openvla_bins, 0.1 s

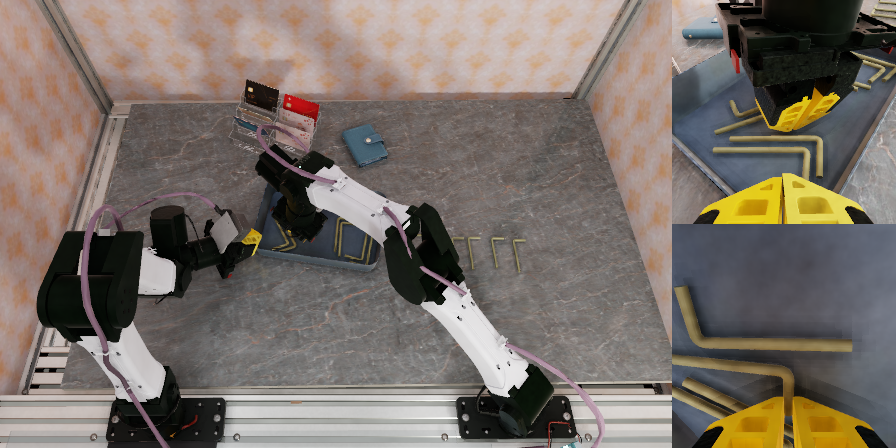R -81 15 1073, -13 40 91, 78 60 -15, 4. L -162 29 1019, 80 -24 55, 49 78 -38, 0. Camera 952, 0 -50 -87

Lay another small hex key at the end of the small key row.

126 118 112 133 123 129 0 128 128 128 128 128 128 0
